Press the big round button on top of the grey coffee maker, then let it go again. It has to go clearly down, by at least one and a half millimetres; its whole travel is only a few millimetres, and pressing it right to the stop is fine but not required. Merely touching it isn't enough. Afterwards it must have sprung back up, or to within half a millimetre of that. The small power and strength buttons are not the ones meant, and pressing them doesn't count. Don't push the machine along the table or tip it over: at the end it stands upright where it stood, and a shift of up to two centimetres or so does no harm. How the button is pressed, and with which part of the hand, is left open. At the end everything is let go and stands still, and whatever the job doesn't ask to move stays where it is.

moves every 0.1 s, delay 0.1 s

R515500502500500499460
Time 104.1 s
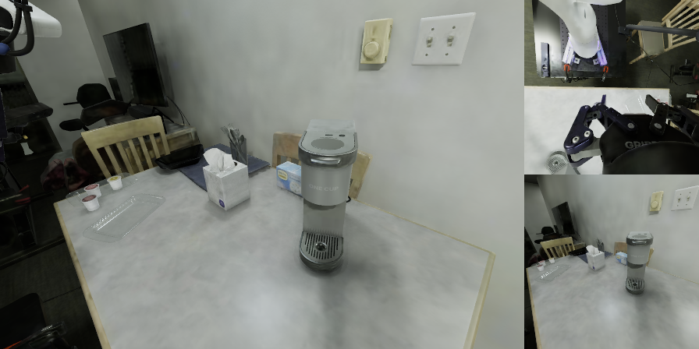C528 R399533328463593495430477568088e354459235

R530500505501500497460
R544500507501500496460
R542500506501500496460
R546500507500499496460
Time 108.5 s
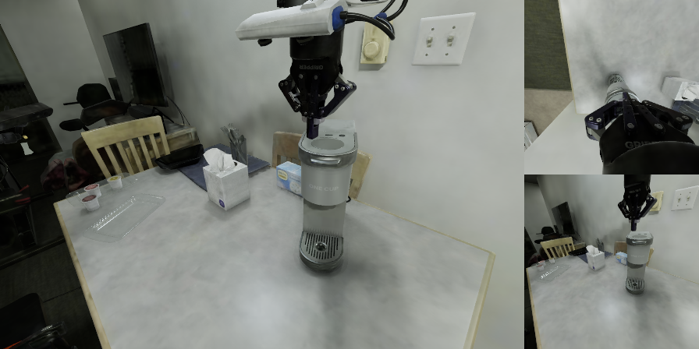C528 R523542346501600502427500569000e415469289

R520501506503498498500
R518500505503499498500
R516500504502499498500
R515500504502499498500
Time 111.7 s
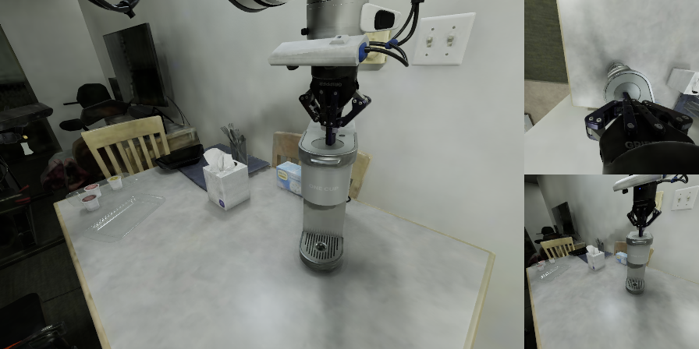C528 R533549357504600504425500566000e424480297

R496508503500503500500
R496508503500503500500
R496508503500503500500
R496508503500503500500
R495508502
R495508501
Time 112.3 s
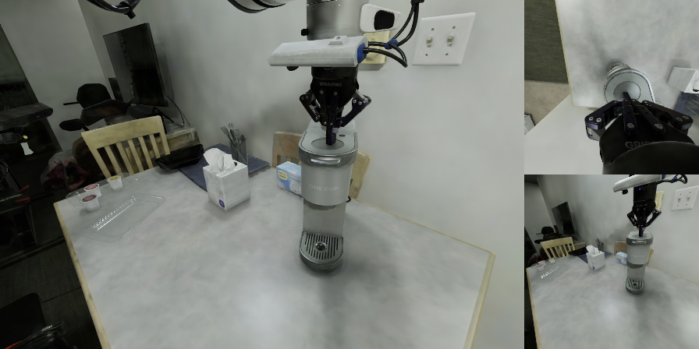C528 R533549357505600505426500567000e423480297

R495508500
R495508500
R495508500
R495508500
R495508500
R495508500
R495483500
R495459500
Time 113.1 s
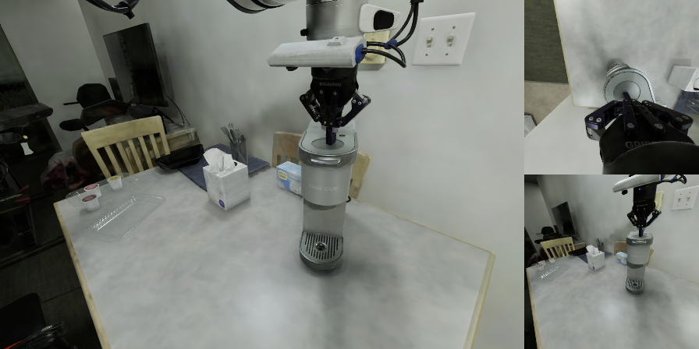C528 R533549357505600505426500568000e423480296

R491436495499500501540
R489417488499500501540
R491432486499500500540
R495454487499500500540
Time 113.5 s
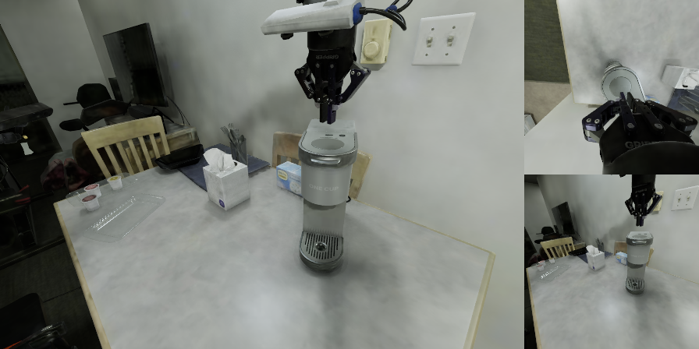C528 R531533358504600506426499567022e423479296

R497478489498501500540
R499491492498500501540
R499495493498500501540
R499494493498500501538
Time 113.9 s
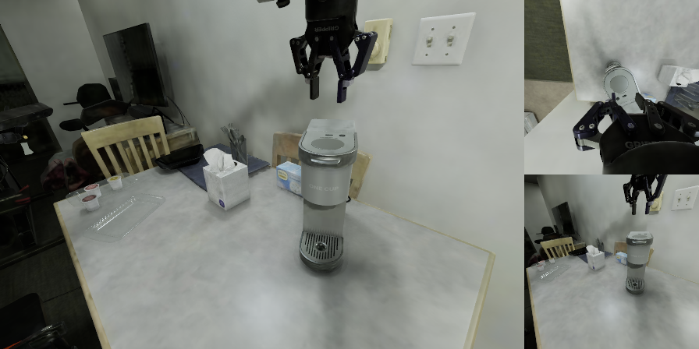C528 R530529357504600506426499568059e422478295

R500493494498500500528
R501493495498500500519
R501496497499500499509
R502498499
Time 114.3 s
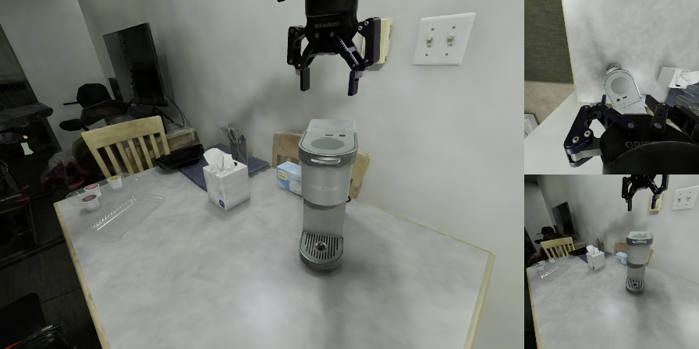C528 R530527355504600505426499568088e423478294

hold
hold
hold
hold
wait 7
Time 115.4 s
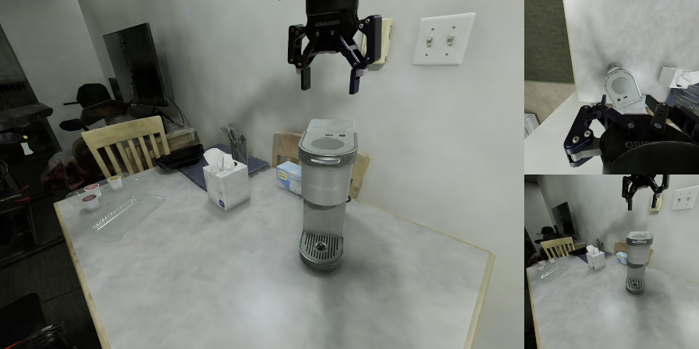C528 R530527355504600505426500568088e423478294

hold
hold
hold
hold
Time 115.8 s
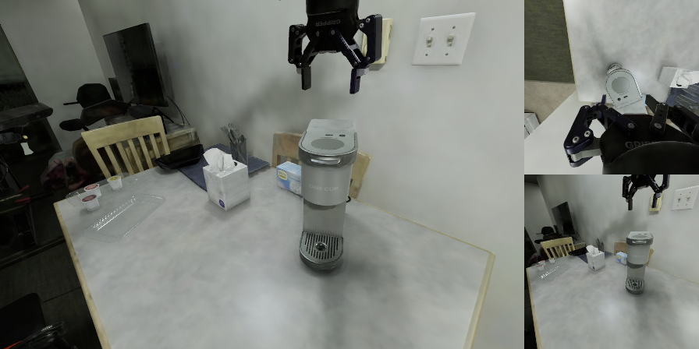C528 R530527355504600505426500568088e423478294

hold
hold
hold
hold
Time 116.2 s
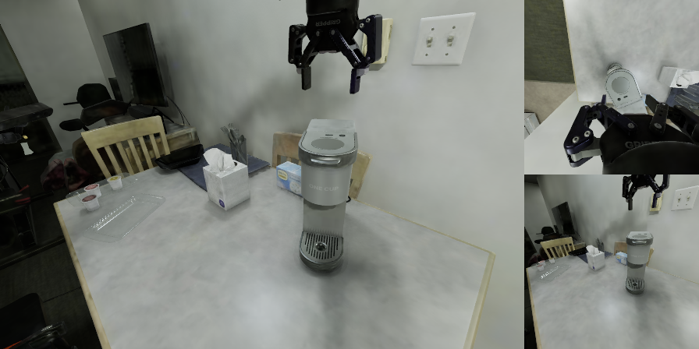C528 R530527355504600505426500568088e423478294

done
